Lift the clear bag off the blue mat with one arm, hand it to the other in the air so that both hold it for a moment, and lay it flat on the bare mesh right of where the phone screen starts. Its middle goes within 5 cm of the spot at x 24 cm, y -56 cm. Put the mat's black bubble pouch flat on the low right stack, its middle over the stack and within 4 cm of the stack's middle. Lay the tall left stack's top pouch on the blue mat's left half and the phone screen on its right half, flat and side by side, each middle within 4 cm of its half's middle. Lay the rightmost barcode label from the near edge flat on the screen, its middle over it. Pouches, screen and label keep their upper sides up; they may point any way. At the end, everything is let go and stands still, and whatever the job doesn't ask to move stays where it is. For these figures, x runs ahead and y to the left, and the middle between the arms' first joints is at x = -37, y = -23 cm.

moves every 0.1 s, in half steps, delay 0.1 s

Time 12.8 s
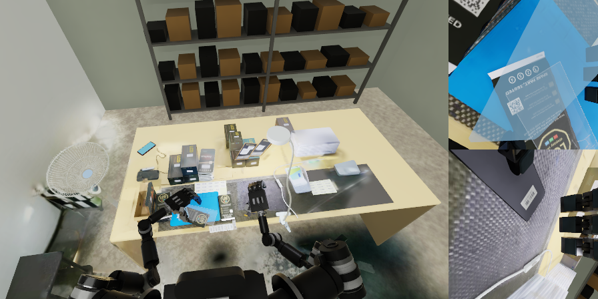C547 R540819434526588539453547425071e599786321 L433819407498598482508519598114e407779307

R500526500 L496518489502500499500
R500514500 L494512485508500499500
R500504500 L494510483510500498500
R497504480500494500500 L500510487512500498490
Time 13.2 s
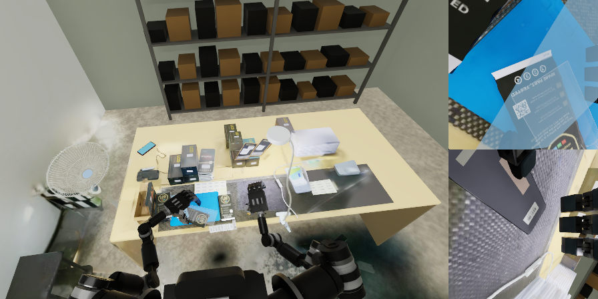C547 R540821435525588541453548426071e597786322 L432822406499599486508514599114e407780304

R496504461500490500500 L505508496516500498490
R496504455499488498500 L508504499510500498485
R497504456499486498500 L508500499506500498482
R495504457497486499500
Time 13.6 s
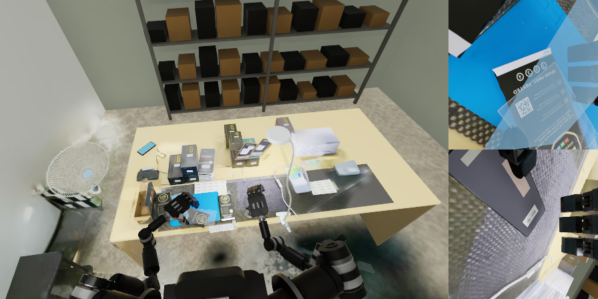C547 R538821427522588543459548423071e603786319 L433823405499600495508505600087e408781301

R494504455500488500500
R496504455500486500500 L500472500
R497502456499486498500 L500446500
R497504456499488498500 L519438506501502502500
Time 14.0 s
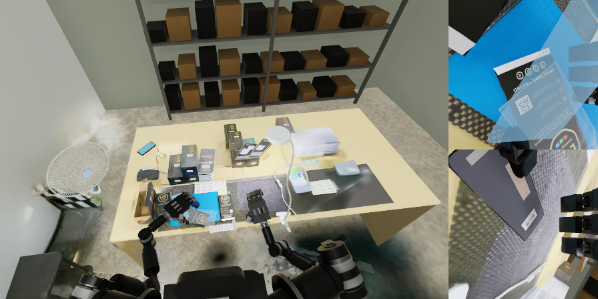C547 R537821417517588545468548418071e612786315 L433818405500600496508504600087e409781301

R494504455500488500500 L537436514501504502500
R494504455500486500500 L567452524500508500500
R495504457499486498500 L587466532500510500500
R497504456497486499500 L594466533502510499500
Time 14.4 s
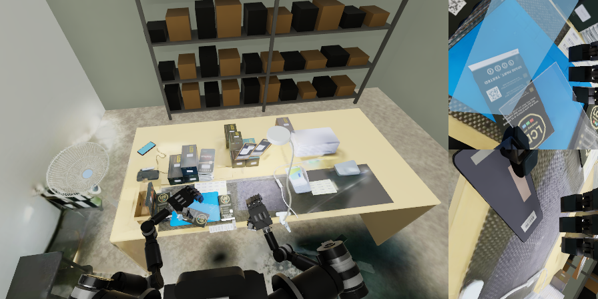C547 R535821408513588546475548416071e618785312 L443809408499600496512504599087e413778305

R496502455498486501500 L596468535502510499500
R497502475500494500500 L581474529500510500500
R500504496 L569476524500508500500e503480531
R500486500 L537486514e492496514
